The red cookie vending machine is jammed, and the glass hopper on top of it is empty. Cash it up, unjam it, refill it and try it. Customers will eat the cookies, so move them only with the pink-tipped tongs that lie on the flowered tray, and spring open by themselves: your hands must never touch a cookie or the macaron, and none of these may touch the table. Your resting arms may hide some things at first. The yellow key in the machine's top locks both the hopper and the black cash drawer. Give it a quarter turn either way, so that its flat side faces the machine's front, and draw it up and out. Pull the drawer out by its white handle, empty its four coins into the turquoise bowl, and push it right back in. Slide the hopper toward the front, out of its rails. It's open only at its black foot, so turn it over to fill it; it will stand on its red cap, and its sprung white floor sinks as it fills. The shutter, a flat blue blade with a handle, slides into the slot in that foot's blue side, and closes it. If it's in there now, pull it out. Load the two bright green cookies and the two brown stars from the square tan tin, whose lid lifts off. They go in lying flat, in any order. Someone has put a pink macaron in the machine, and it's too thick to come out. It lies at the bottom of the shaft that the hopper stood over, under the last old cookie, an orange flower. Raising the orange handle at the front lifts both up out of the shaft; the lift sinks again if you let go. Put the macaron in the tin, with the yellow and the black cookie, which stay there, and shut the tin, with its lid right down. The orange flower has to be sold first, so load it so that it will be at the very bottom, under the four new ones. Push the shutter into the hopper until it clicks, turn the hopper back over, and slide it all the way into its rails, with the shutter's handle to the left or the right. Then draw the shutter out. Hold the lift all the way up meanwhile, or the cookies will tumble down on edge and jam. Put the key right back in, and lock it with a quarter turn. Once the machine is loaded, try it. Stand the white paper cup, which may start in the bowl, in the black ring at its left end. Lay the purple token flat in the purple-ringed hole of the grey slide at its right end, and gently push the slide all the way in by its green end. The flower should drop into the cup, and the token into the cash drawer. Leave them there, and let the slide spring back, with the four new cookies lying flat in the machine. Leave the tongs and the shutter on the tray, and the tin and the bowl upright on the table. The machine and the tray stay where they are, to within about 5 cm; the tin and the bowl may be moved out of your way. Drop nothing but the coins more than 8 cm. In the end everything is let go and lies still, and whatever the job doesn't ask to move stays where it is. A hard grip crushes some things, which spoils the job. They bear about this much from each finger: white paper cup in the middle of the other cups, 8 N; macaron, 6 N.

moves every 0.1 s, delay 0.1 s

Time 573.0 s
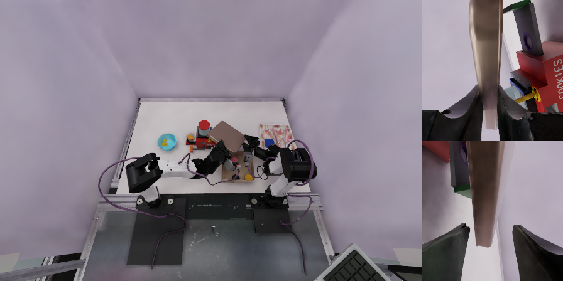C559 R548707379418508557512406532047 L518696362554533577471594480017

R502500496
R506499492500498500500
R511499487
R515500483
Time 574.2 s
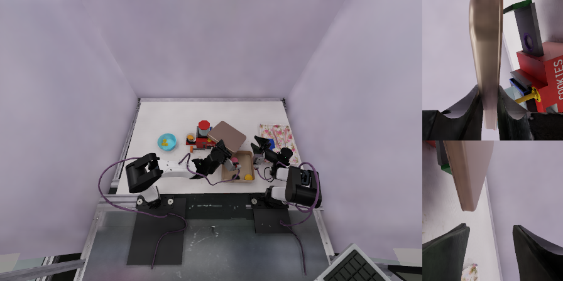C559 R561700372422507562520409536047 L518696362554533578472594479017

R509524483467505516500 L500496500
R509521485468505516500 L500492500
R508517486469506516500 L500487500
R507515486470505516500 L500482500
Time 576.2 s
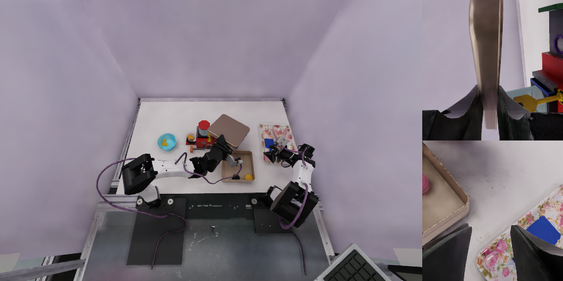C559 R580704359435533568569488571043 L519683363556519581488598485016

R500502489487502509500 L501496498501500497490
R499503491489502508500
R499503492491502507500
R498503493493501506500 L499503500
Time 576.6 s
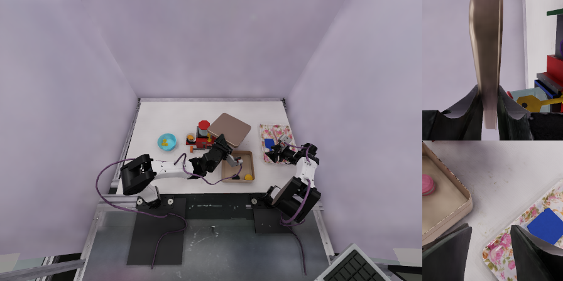C559 R581703358435535568571495570043 L519681363556516581492599487016

R498502494494501505500 L499503500
R497503495494500504500 L500503500
R496503495494500504500
R496502495495500504500
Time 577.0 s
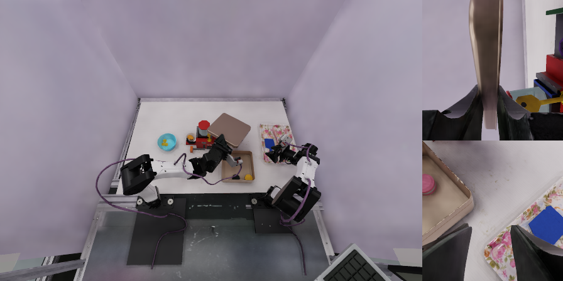C559 R582703358436536568572496570043 L519682363556516581491599486016

R496502495495500505500
R496502495496500504500
R497502497497500503500
R498500498
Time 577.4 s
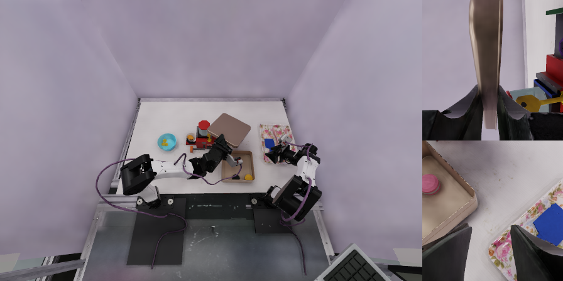C559 R581704357435536566572501570043 L519682363556516581491599486016

hold
hold
hold
hold
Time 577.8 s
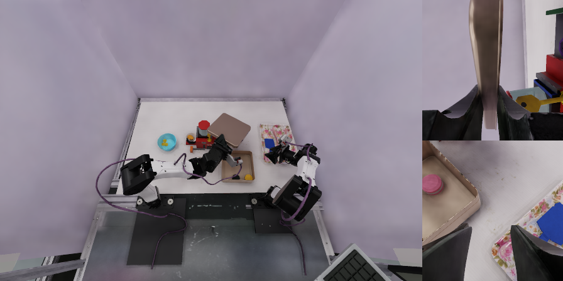C559 R581704356434537566572502570043 L519682363556516581491599486016

L502499497500504500490
L505496494500509499490
L507497490500515500490
L508498486501521500490
L507498485501524500490
L508498485502525500490
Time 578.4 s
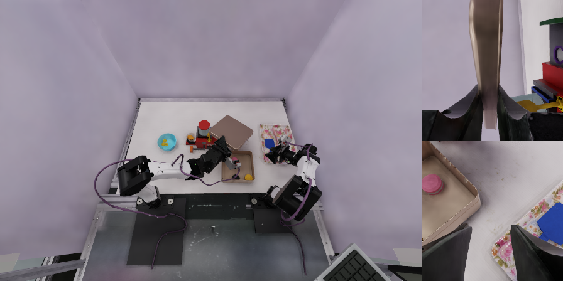C559 R581704356434537566572502570043 L520683358567518572489598486016

L508497486502525499490
L510495485503525499490
L510496483503526498490
L510497483502526498490
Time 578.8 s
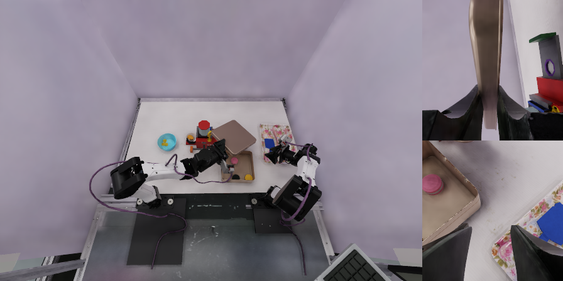C559 R581704356434537566572502570043 L520685355580520557485598487016

L510499482502527497490
L510500482502527497490
L510502481502527496490
L510503480501527496490
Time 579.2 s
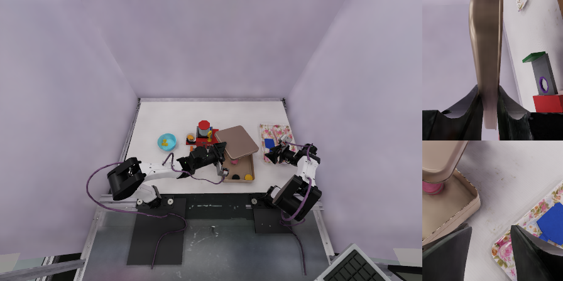C559 R581704356435537566572502570043 L521688351590521538483598487016

L511507480501527496490
L512512480500527496490
L511519481499525497490
L509523483499523499490
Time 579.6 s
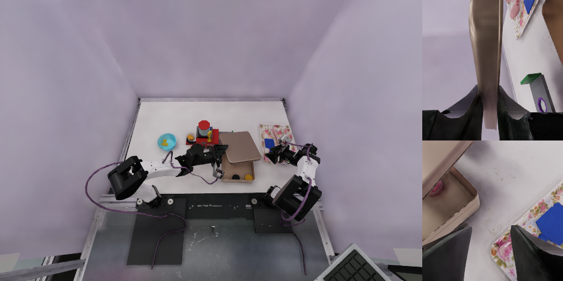C559 R581704356435536566572502570043 L523691348597518518484598488016

L507519484500520498490
L505509488501515498490
L503507491501512498490
L502507493501510498490
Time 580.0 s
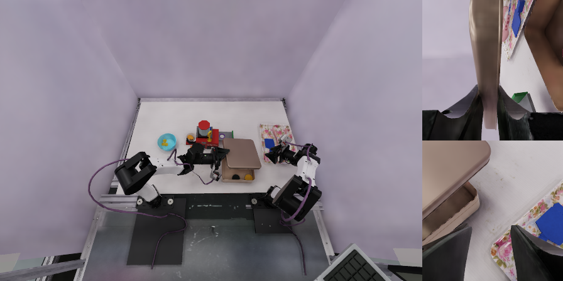C559 R581704356435536566572502570043 L524695344598518505482598487016

L502510495501509499490
L501513496500509500490
L500511496501507500490
L500510498501506500490
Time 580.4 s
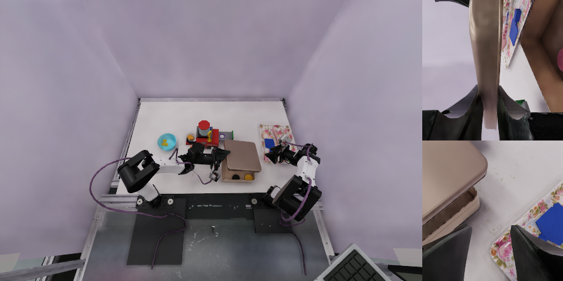C559 R581704356435536566572502570043 L525698344598518499482597487016

L500510499501505500490
L499509499501505500490
L499507500501504500490
L499504500501504500490
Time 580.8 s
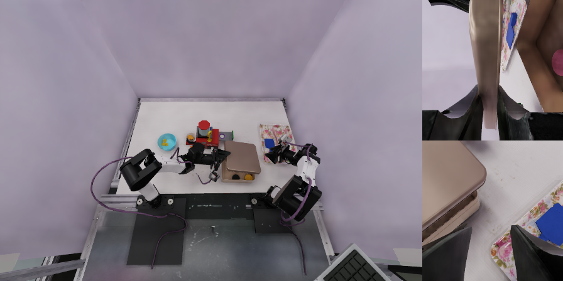C559 R581704356435536566572502570043 L525699343598519497481597486016

L499503499501503500490
L499504500501503500490
L499504500501503500490
L499504500
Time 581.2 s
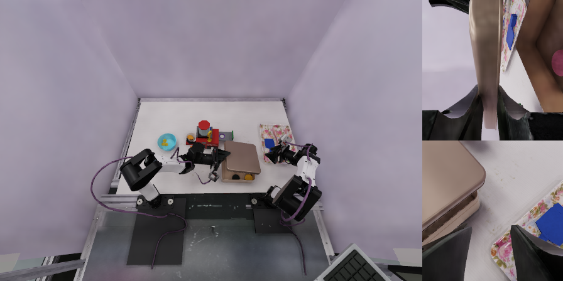C559 R581704356435536566572502570043 L525699343598519496481597487016

L499502500
hold
hold
hold
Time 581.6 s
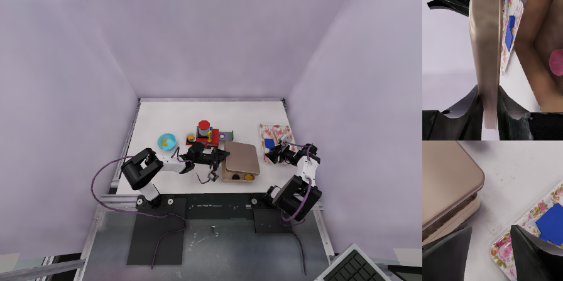C559 R581704356435536566572502570043 L524700343598519494481597488016

hold
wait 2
L501503501501499499490
L502506502
L502513503
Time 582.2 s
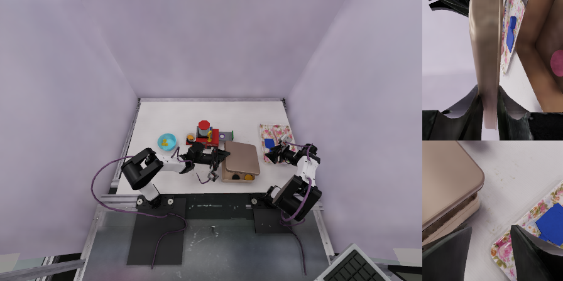C559 R581704356435536566572502570043 L525700344598517494482598489016

L502520503501499499490
L502523502
L502523502
L501518502
